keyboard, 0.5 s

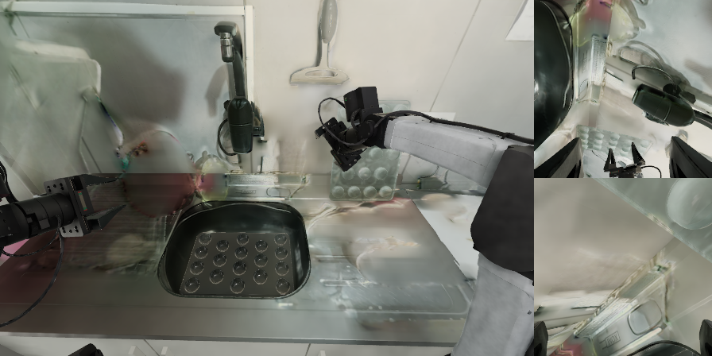R 188 326 587, -18 62 77, 61 68 -40, 93. L -314 302 343, 35 38 86, -20 -86 46, 55. Camera 693, 0 60 80, 100 -1 0

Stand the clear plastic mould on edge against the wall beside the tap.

R> a44 f30 s21 k3 q9 l9 x6
